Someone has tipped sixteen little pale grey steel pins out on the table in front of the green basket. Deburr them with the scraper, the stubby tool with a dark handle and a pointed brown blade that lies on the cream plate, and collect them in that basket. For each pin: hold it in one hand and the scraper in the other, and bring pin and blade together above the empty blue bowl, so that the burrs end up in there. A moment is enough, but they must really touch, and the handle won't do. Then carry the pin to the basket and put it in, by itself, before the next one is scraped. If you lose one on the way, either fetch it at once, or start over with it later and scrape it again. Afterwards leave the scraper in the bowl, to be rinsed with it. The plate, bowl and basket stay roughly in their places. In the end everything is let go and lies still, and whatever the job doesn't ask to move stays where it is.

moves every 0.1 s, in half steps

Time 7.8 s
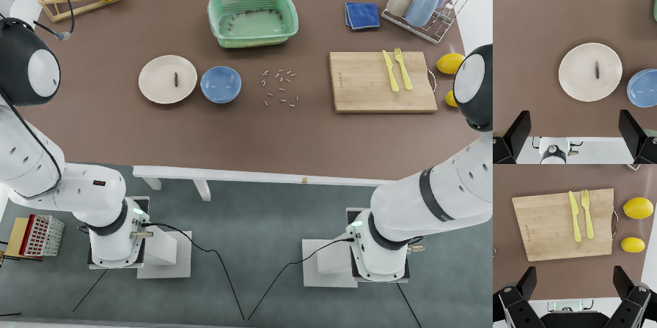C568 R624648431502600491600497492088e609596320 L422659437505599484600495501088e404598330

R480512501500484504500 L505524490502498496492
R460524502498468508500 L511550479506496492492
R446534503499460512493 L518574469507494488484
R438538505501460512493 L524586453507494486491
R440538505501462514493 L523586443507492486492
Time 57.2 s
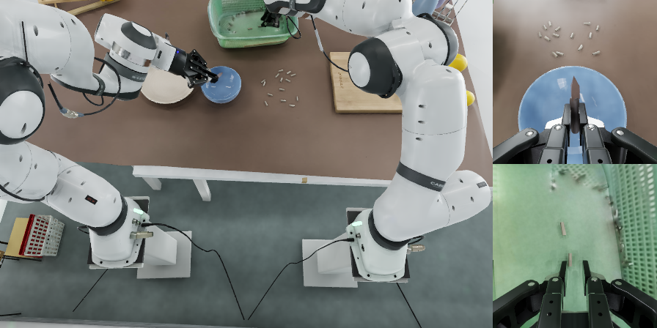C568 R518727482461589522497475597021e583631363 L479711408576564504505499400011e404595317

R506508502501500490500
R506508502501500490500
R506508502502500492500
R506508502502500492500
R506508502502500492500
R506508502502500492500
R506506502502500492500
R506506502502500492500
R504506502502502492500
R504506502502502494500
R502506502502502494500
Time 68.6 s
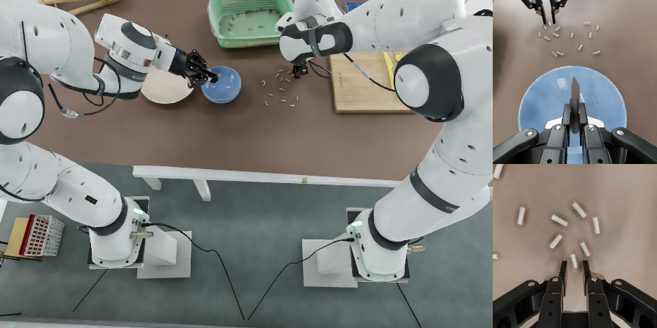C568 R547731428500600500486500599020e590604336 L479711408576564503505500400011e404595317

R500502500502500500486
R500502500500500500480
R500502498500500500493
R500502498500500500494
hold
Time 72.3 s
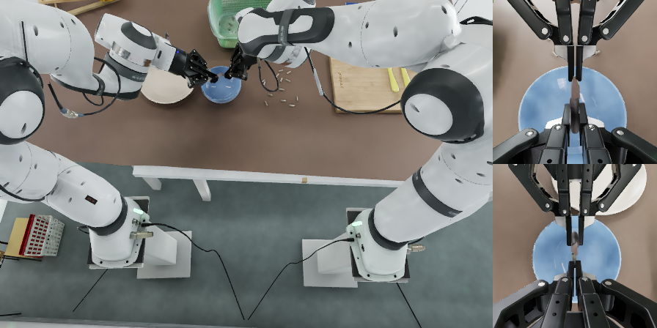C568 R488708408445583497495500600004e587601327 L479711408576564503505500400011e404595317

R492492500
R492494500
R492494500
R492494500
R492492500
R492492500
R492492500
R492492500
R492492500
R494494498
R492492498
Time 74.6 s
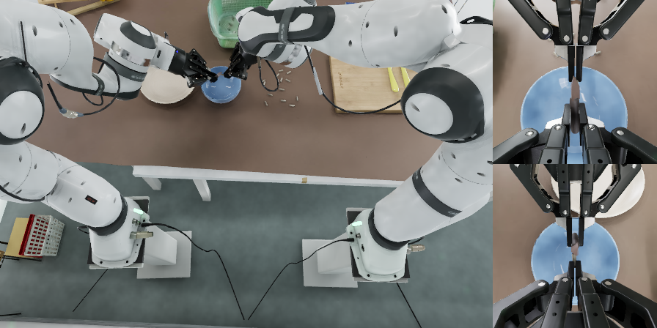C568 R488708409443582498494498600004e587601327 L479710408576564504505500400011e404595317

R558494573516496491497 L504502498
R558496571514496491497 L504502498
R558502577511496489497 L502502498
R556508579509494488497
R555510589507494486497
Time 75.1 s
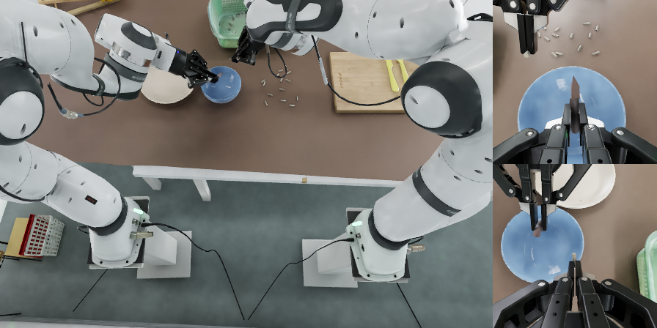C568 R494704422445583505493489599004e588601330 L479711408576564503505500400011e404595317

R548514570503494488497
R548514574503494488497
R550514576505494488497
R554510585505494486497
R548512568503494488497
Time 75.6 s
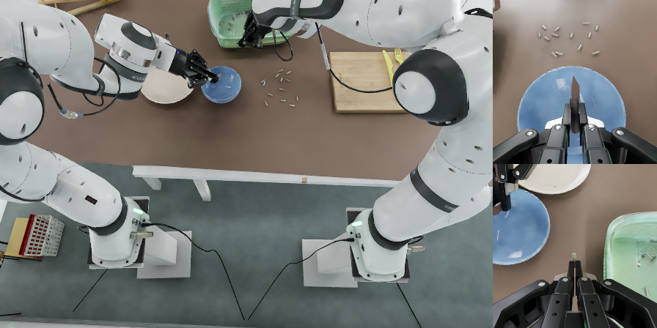C568 R499703437447585509491485598004e588605336 L479711408576564503505500400011e404595317

R550512572503494488497
R550512576505492486497
R554510585505492484497
R548512568503494486497
R550512572503494486497
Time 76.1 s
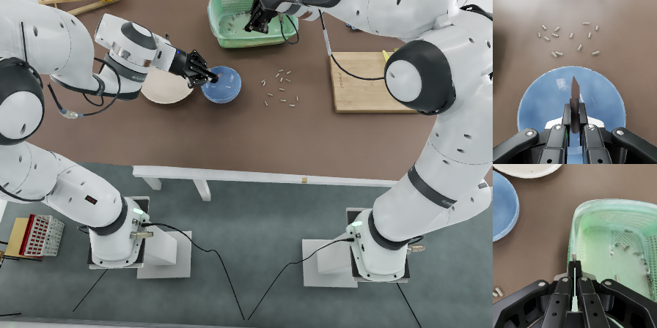C568 R504701450450586511489481597004e588609343 L479711408576564503505500400011e404595317

R552514575505494486497
R556512585505494486497
R552514569503494486497
R546528574503494486497
R540540578505494484497
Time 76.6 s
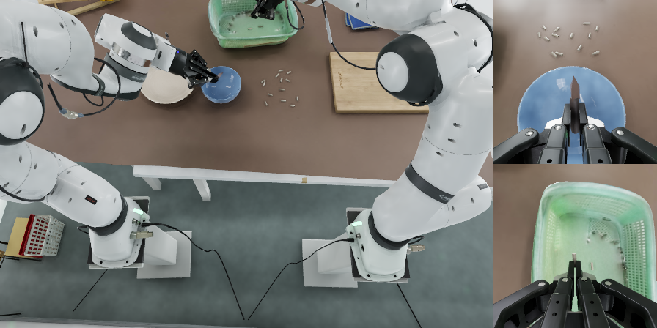C568 R509701464452586514486477596004e587614349 L479711408576564503505500400011e404595317

R536550586507494484497
R531546566503494484497
R519564553503494484497
R508578544505494484497
R500588538507494484497
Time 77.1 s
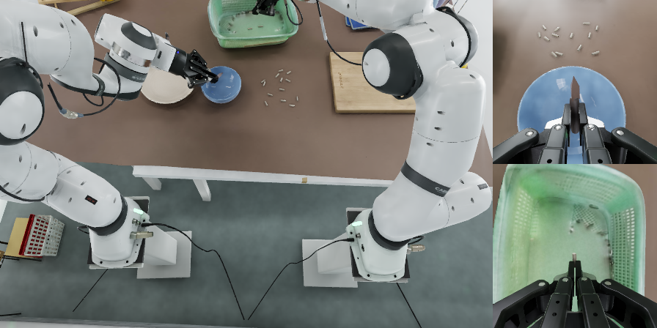C568 R509708474454588516483474595004e585623357 L479711408576564503505500400011e404595317

R502578532507494484497
R499572528509494484497
R503564524509496484497
R505558522509496484497
R509552520507496484497
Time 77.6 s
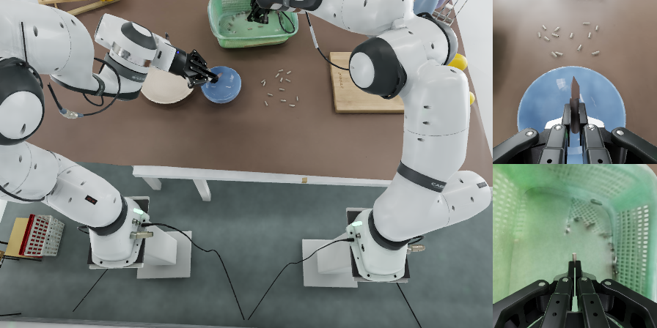C568 R505719477456588518480471594004e582630362 L479711408576564503505500400011e404595317

R511546517507496484497
R517534515505498486497
R519530513507498486497
R519530511507498484497
R519532511509496484497
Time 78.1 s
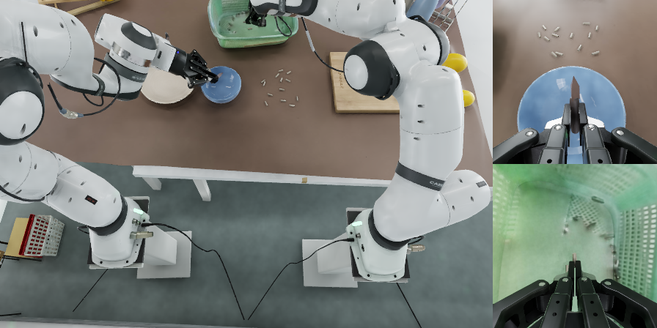C568 R504723479458589520479469593004e580633363 L479711408576564503505500400011e404595317

R515534511509496484497
R515536511509496484497
R518532509507496484517
R520526509505498486517
R522520509503498486517
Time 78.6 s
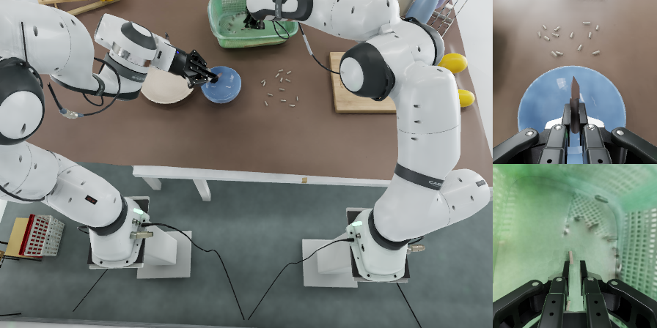C568 R503726479460589521477467592014e578634363 L479711408576564503505500400011e404595317

R522516509503498488506
R524514507503498488500
R524516505503498488500
R524518505503498488500
R524518505503498488500
R524518505503498488500
R524518505503498488500
R524518505503498488500
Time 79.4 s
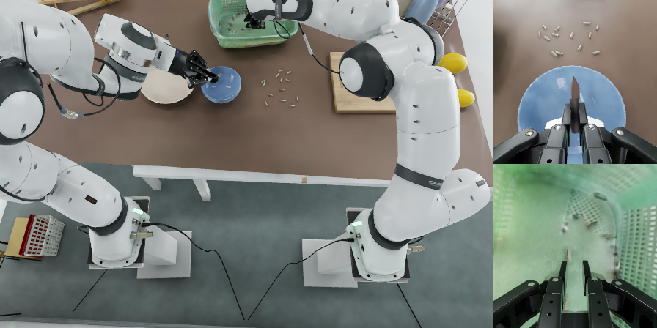C568 R504726480461589522476467591021e578635363 L479711408576564503505500400011e404595317

R520514503501500490500
R512510499500500492500
R504504498
hold
hold
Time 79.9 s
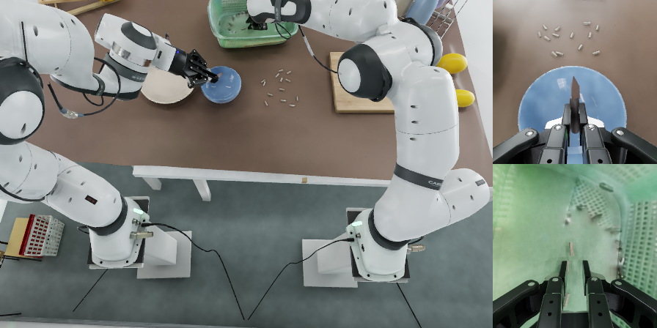C568 R505728481464590523474467591021e578635363 L479711408576564504505500400011e404595317

hold
hold
hold
hold
hold
hold
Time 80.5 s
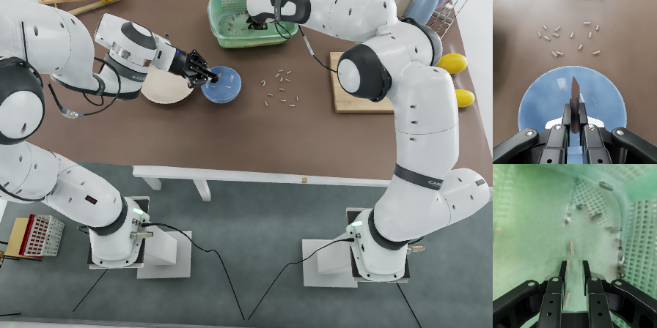C568 R506728480465591522474467591021e578635363 L479711408576564504505500400011e404595317

hold
hold
hold
R514468491496496498500
R527436483490492497500
R543396472486488497500
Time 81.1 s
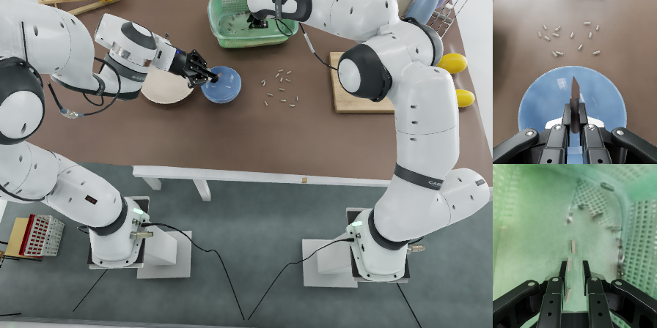C568 R507725480466592519473471592021e578634363 L479711408576564504505500400011e404595317

R554368463484486497500
R567364444484482497500
R574376424484480497500
R570418410486480499500
R565456399488482501500
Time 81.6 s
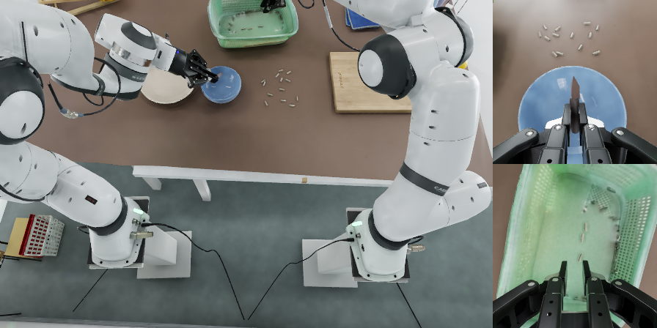C568 R519702472468595507465481592021e585623357 L479711408576564504505500400011e404595317

R558484391488484501500
R554498385486484503500
R554498383486484505500
R554494383486484507500
R554492383488484507500
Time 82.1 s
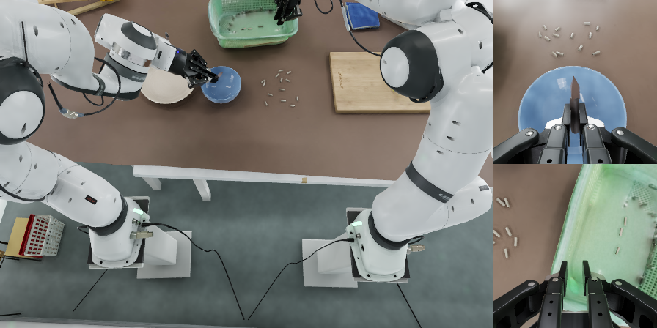C568 R530702457471596497458490590021e591613349 L479711408576564504505500400011e404595317

R554492383488486507500
R552494381488486507500
R544512388490486505500
R537528400494486502500
R528536412496488502500
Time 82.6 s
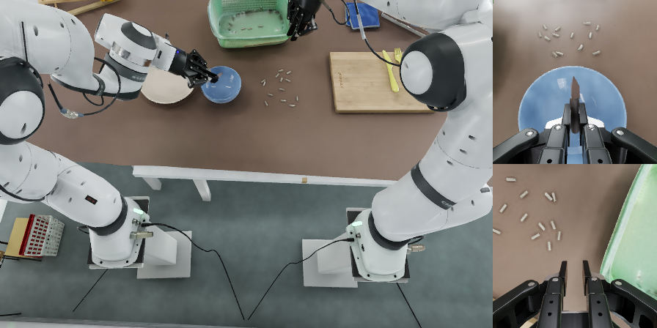C568 R540704442474596488452498588021e595606341 L479711408576564504505500400011e404595317

R515530435498490504500
R508530454502492502500
R502528468506492500500
R501528474506492500500
R503526476508490498500
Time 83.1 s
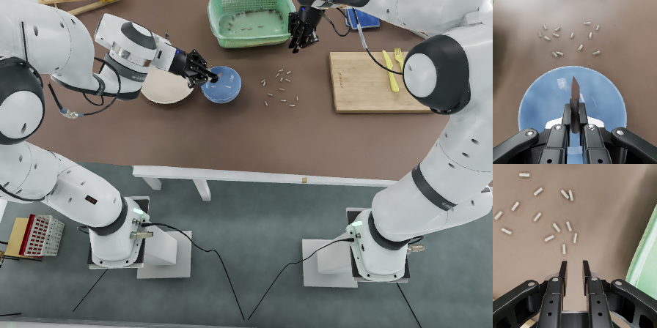C568 R541710436476596486450500587021e595605339 L479711408576564504505500400011e404595317

R503520480508492498500
R501518482508490496500
R501518482508490496500
R499520484506490494500
R499522484506492494500
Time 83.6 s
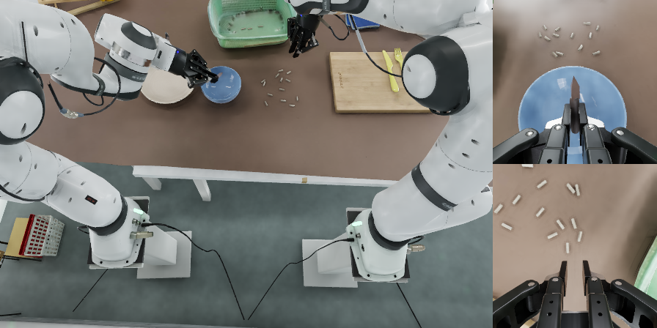C568 R542713435480597487447501585021e594605339 L479711408576564504505500400011e404595317

R497518486506494496500
R497514490506496498500
R498510492
R498508492
R498508492
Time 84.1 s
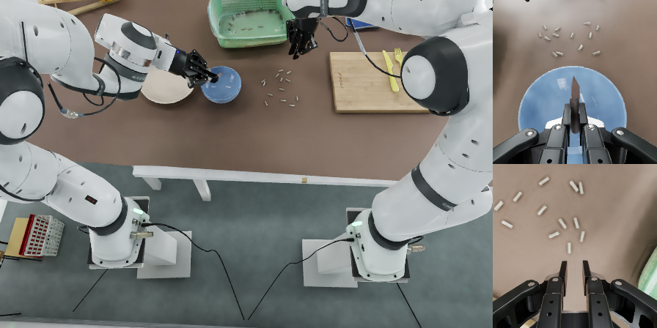C568 R542715434483598487445501583021e594605339 L479711408576564504505500400011e404595317

R498508492
R498508492
R498508492
R498506492
R500500492
R500496494
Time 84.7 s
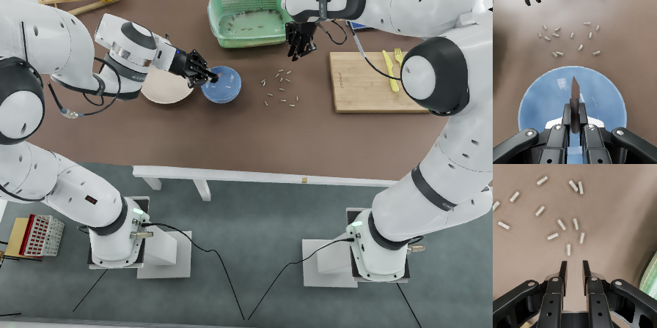C568 R542717434483598489445500583021e594605338 L479711408576564504505500400011e404595317

R502492496
R502492496
R502492496
R502492496
R502492496
R504494496
R504496496
R504498498
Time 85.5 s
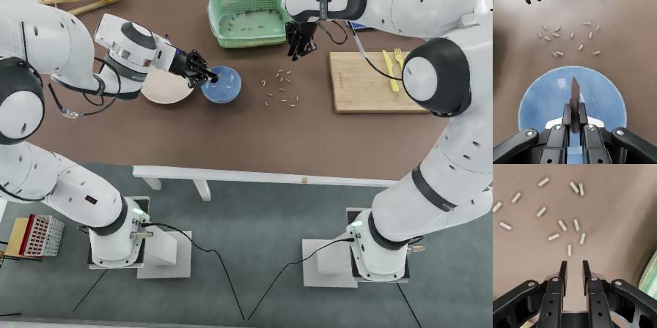C568 R542716433483598489445500583021e594604338 L479711408576564504505500400011e404595317

hold
hold
hold
R502522498504500494500
R504544496507500488500
R502558492511500483500
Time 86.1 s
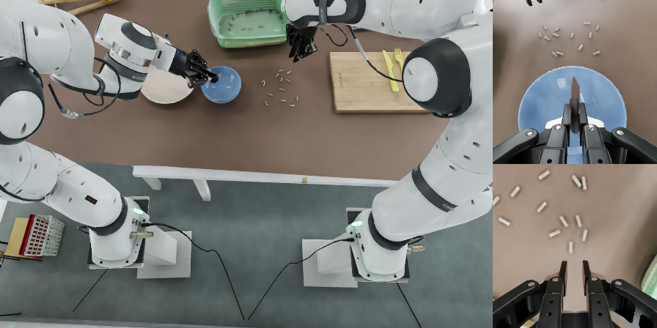C568 R543718433487599492444499583021e593604337 L479711408576564504505500400011e404595317

R495560488511502481500
R492550492507502486500
R494542496507502486500
R498536504507502486500
R500534508507504486500
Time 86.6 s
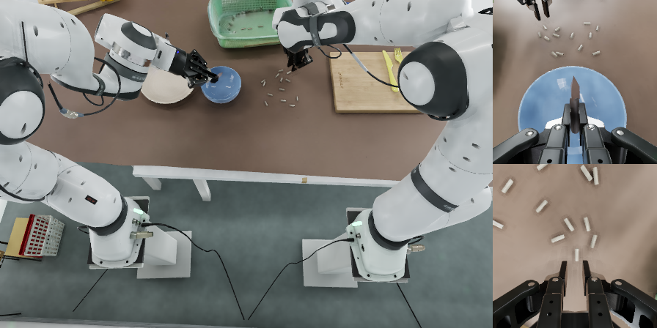C568 R542725431497600498443500582021e591604337 L479711408576564504505500400011e404595317

R500532508505504490500
R499532510504504494500
R499530510
R501526512
R501524512
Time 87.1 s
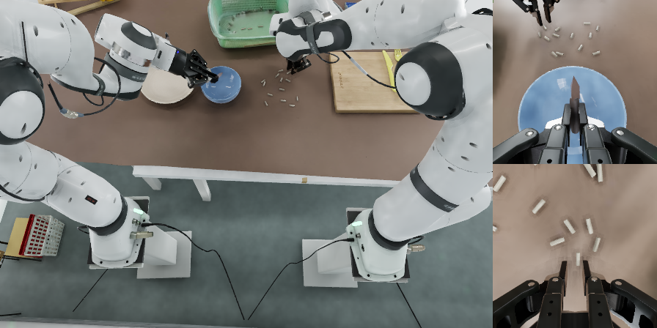C568 R542729430500600500443499582021e590605337 L479711408576564504505500400011e404595317

R499524512
R499520510
R499518510
R499514510
R499514510
R499512510
R499512510
R499512510
R499512510
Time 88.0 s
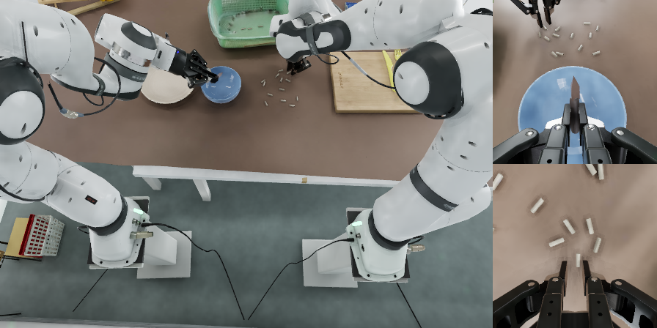C568 R543730430500600500443500582021e590605338 L479711408576564504505500400011e404595317

R499512510
R497512510
R495510510
R494504508
R496502508
